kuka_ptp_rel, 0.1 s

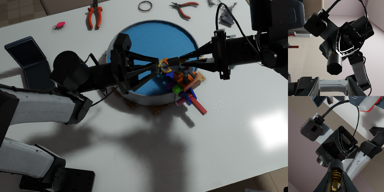R joints 24 84 60 -17 -63 97, 263 -17 253, -5 95 -30, -69 -25 -68, 13. L joints -22 83 20 75 55 -103, 247 56 241, 23 -97 12, 2 13 99, 31. Camera -88 -1 737, 46 12 -88, 13 -99 -7

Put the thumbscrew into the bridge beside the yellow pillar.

R: GRIP(0.0)
L: PTP_REL {A1 -1.27, A2 0.44, A3 0.94, A4 -0.70, A5 -1.03, A6 0.38}
L: GRIP(38.5)
